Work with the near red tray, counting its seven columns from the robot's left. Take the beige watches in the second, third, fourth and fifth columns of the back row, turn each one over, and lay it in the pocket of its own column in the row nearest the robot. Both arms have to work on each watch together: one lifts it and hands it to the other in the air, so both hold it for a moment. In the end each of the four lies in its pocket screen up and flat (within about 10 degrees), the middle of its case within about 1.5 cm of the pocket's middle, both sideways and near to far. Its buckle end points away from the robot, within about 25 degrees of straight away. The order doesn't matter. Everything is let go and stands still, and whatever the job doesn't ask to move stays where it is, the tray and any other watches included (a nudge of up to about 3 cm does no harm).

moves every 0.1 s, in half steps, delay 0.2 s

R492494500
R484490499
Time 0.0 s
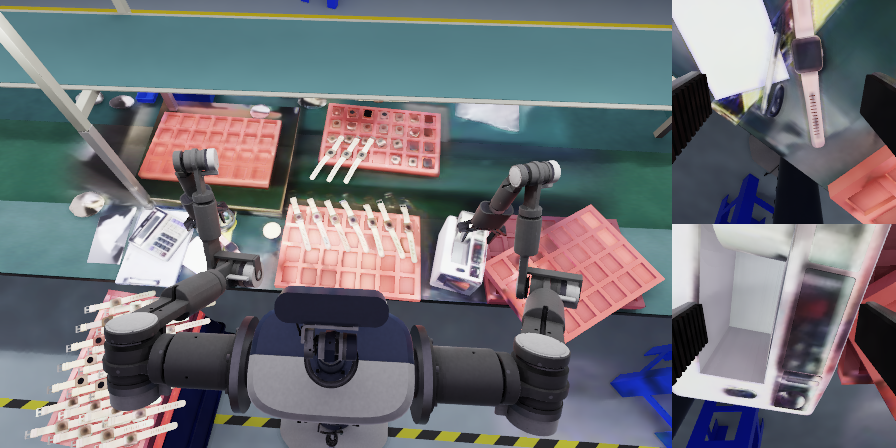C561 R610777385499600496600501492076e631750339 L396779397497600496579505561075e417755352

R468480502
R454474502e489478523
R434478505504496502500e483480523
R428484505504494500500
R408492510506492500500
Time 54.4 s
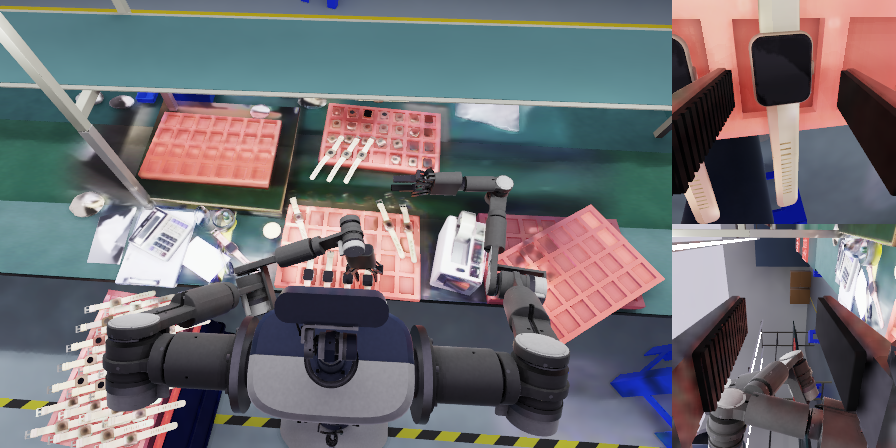C561 R543745421400500500500600501039e613755342 L525807365520597489597479491055e437752349

L461424560
L453434572
L448442579
L450450575e458448548
L453456568e456446546
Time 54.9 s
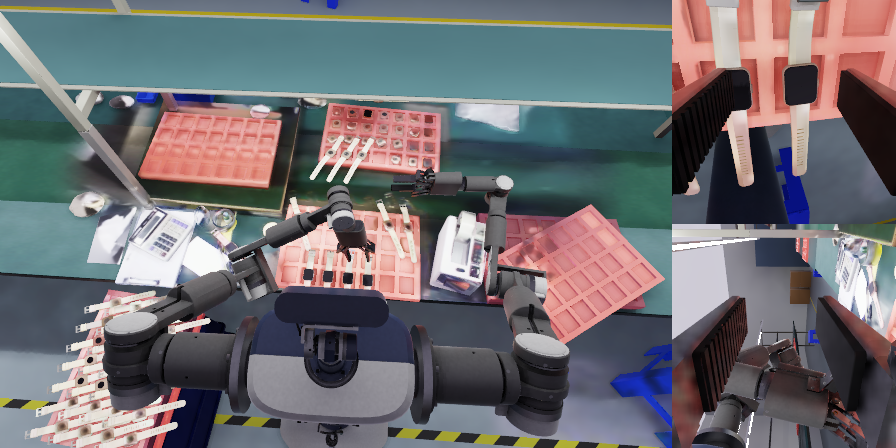C561 R543745421400500500500600501039e613755342 L517790377521597489597478490055e433743357

L461468554
L476478537
L489490519
L496498506e490490508
Le492492506
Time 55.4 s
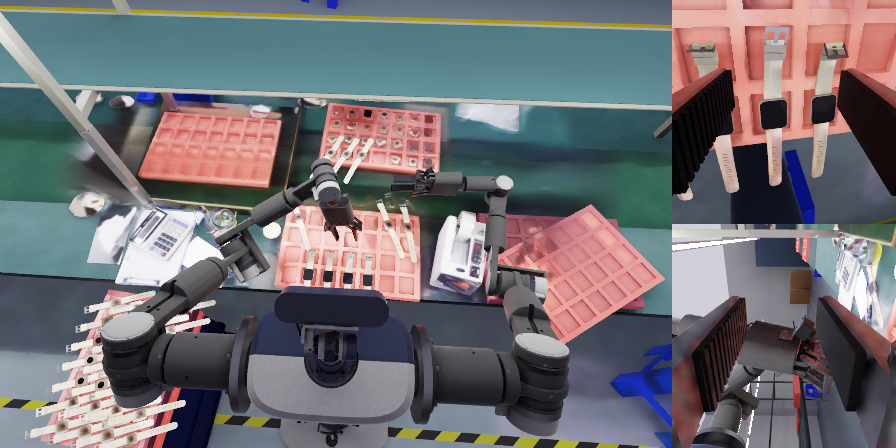C561 R543745421400500500500600501039e613755342 L508781390521597489597478491055e426734365

hold
hold
hold
hold
hold
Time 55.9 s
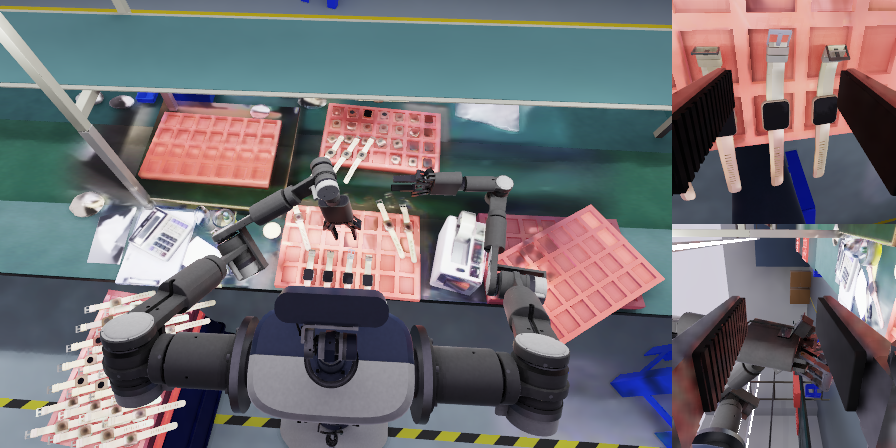C561 R543745421400500500500600501039e613755342 L507781390521597489597478490055e425733366

hold
hold
hold
hold
hold
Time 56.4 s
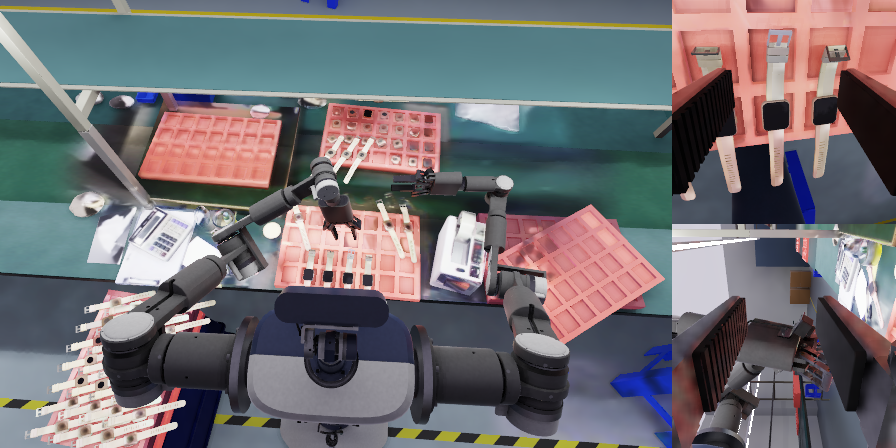C561 R543745421400500500500600501039e613755342 L507781390521597489597478491055e425733366

hold
hold
hold
hold
hold
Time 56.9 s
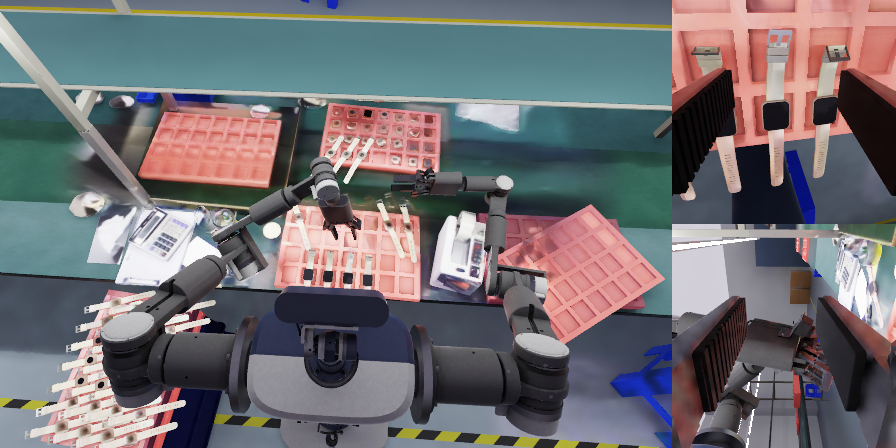C561 R543745421400500500500600501039e613755342 L507781390521597489597478491055e425733366

done
